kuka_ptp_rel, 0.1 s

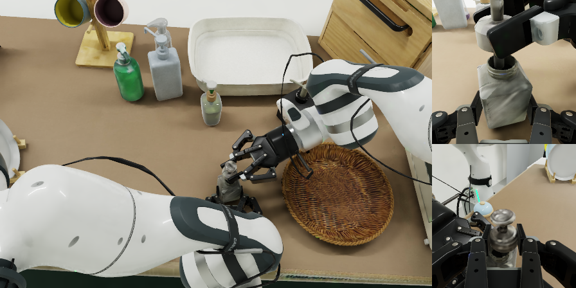R joints -14 13 28 -131 66 100 -141, 372 -43 109, -44 85 -30, 89 46 0, 35. L joints -37 16 -38 -136 95 111 -144, 361 -48 29, 91 5 -41, 5 -100 -1, 55. Camera -3 1 851, 52 -1 -86, 4 -100 4

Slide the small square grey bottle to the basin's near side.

R: PTP_REL {A1 -0.02, A2 0.04, A3 0.02, A4 0.00, A5 0.01, A6 0.05, A7 -0.04}
R: GRIP(0.0)
L: GRIP(14.4)
